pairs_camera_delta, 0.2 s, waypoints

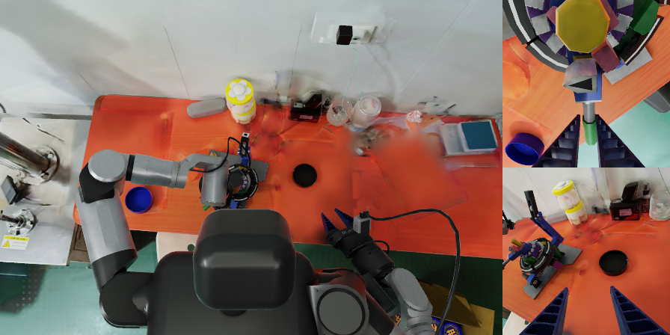R 242 140 1038, -43 -65 63, 90 -22 38, 50. L -127 109 1148, -8 24 97, 60 79 -15, 20. Camera 1244, 0 -31 -95

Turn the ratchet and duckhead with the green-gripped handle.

R: position x=+0 y=+0 z=+0 rotation rx=+0.0 ry=+0.0 rz=+0.1 grip=+1 | L: position x=-12 y=-18 z=+3 rotation rx=+1.0 ry=+0.9 rz=+9.2 grip=-1
